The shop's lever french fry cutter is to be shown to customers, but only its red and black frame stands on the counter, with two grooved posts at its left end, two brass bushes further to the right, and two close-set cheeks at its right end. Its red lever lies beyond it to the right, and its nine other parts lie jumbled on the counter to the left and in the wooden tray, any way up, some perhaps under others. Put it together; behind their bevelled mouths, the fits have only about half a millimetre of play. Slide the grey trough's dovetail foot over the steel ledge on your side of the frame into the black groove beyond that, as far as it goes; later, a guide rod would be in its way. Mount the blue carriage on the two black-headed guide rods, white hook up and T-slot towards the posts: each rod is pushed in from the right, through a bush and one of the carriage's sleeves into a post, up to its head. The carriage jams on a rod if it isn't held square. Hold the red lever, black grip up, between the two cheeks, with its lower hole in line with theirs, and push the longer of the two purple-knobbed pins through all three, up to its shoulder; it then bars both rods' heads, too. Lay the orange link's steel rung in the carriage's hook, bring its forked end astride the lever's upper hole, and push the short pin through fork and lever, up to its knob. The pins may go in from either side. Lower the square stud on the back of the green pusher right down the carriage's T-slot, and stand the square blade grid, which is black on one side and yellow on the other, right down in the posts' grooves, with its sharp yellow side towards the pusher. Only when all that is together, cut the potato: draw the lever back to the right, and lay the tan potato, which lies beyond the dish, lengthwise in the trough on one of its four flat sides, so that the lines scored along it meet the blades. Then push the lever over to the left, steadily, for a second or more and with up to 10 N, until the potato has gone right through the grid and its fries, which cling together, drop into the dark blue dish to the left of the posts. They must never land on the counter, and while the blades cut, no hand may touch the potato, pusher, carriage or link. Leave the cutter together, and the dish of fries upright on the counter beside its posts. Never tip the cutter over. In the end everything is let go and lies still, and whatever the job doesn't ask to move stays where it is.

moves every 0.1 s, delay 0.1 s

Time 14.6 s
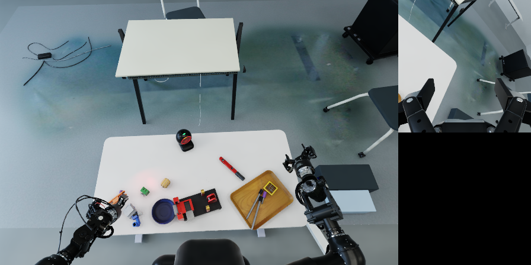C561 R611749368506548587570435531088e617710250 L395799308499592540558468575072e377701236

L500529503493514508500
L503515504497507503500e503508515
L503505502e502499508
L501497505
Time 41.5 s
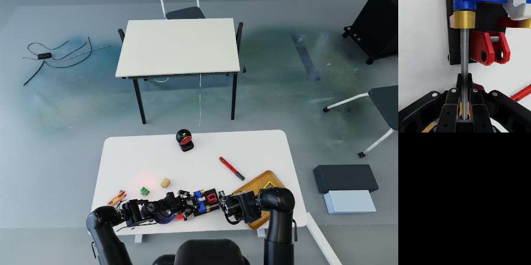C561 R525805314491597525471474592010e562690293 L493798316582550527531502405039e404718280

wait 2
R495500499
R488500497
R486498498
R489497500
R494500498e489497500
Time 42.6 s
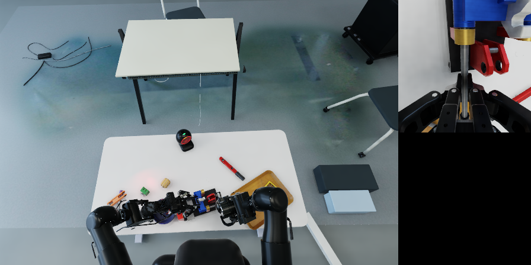C561 R521806313493597525471474592010e557690293 L493798316582550527530502405039e404718280

R492494494
R487496494
R483500496
R488502498
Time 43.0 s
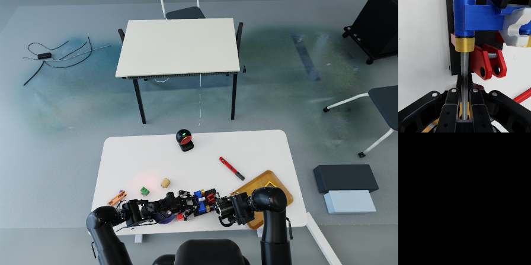C561 R517805312491597525471474592010e556689293 L493798316582550527531502405039e404718280

R496501500
hold
hold
R495500499500501500508
R490500497
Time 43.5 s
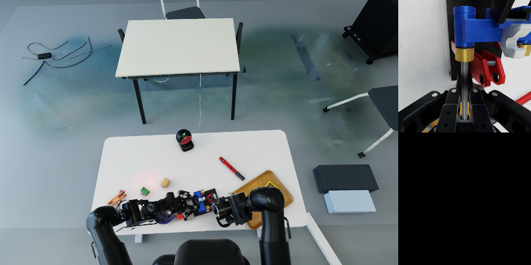C561 R515805311492597524471474592010e554690293 L493798316582550527531502405039e404718280

R487500497
R489501497
R494501499
R498500500e495498499
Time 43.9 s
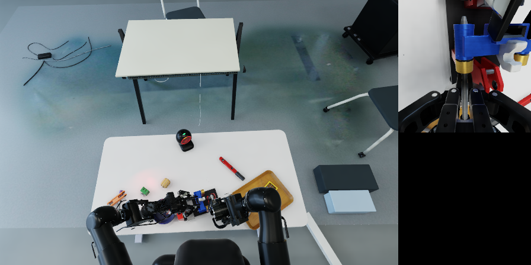C561 R512805310492597525471474592010e552691293 L493798316582550527531502405039e404718280

Re496497499
hold
hold
hold
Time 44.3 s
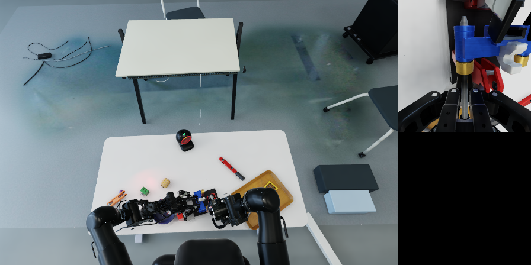C561 R512805310492597524471474592010e551690293 L493798316582550527531502405039e404718280

hold
R499500500500499500514
R499500500500499500508 L500499500
R501490497
R503481494
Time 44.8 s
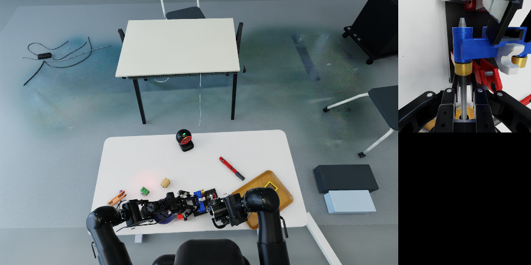C561 R511804310491597524471474592019e553688292 L493798316582550527530502405039e404718280

R519471498499502505495
R535466502499505510495
R557483514498508511491e561479484
R566501522497507511492e559496484
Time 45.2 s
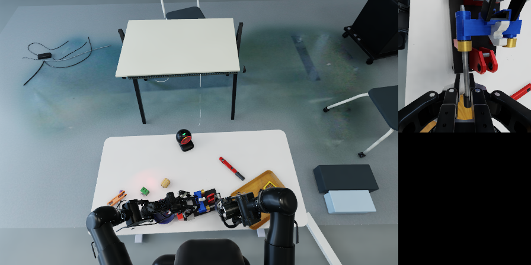C561 R522794310481596522476473593012e565682289 L493798316582550527530502405039e404718280

R564519524495502507494
R554529522495496505495
R526528512496493503495
R503523501496494500500
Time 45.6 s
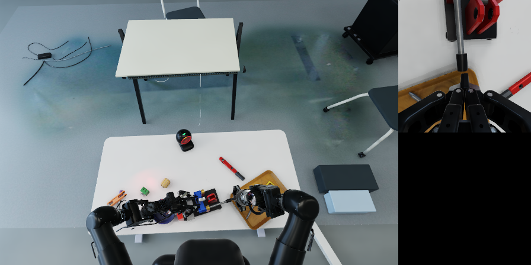C561 R542803320473595516475476594000e578685288 L493798316582550527530502405039e404718280

R485513494497495500500
R483506493
R483502493499500500505
R481501491
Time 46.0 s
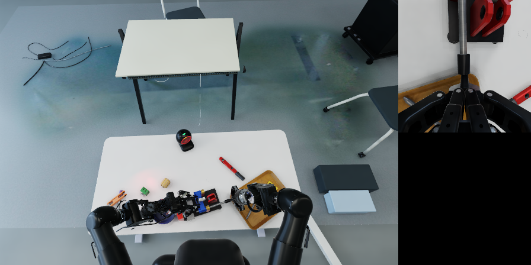C561 R537806319472595514471478593000e576689290 L493798316582550527530502405039e404718280

R480500492
R480499493
R480499493
R480500492
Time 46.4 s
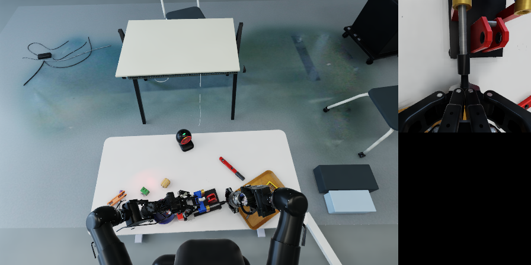C561 R528805316472595513472479594000e572689291 L493798316582550527530502405039e404718280

R480500492
R481500493e494504503
R482500493e495504502
R484501492
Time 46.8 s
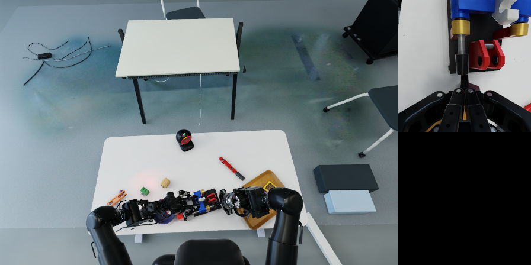C561 R521805314472595514471478593000e569690292 L493798316582550527530502405039e404718280

R491501493
R497501496
R500501498
R500501498
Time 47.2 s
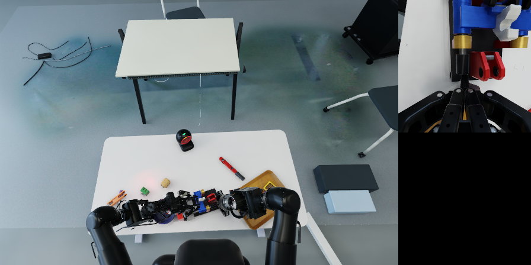C561 R518805313472595513471479593000e567690292 L493798316582550527530502405039e404718280

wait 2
R494501497
R488501496
R490501496
R496501497
